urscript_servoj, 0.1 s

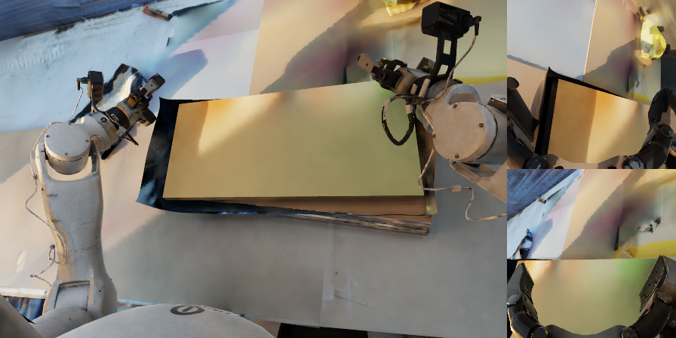R joints 13 -30 -27 -99 42 4 -8, 592 -199 205, 82 47 -32, 19 -76 -62, 120. L joints 65 -67 -99 -97 26 22 -57, 580 320 195, 83 -30 -47, 15 -69 71, 120. Camera 152 -192 754, 36 36 -86, 13 -93 -33
servoj([0.2312, -0.5165, -0.4691, -1.7267, 0.7416, 0.0641, -0.1360]) # right
rq_move(0) # right
servoj([1.1263, -1.1744, -1.7194, -1.6986, 0.4618, 0.3925, -0.9933]) # left
rq_move(0) # left

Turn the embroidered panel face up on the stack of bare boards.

servoj([0.2694, -0.4672, -0.5335, -1.7262, 0.7938, 0.0599, -0.1863]) # right
